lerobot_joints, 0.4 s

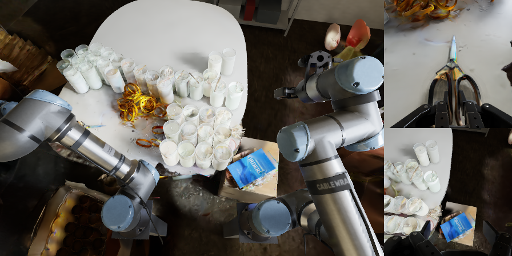R joints -72 -52 -112 -77 82 16, 370 -332 429, 49 1 -87, 0 -100 -1, 88. L joints -25 -133 -77 -94 68 150, 454 695 24, 12 -63 -77, -98 -19 1, 23. Camera -88 -9 1011, 49 3 -87, 3 -100 -2
{"right_j1.pos": -71.5, "right_j2.pos": -52.4, "right_j3.pos": -112.2, "right_j4.pos": -77.1, "right_j5.pos": 81.8, "right_j6.pos": 16.4, "right_grip.pos": 100, "left_j1.pos": -25.2, "left_j2.pos": -133.1, "left_j3.pos": -77.1, "left_j4.pos": -93.6, "left_j5.pos": 68.1, "left_j6.pos": 150.2, "left_grip.pos": 26}

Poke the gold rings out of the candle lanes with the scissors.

{"right_j1.pos": -71.5, "right_j2.pos": -52.4, "right_j3.pos": -112.2, "right_j4.pos": -77.1, "right_j5.pos": 81.8, "right_j6.pos": 16.4, "right_grip.pos": 100, "left_j1.pos": -25.2, "left_j2.pos": -133.1, "left_j3.pos": -77.2, "left_j4.pos": -93.5, "left_j5.pos": 68.1, "left_j6.pos": 150.2, "left_grip.pos": 42}
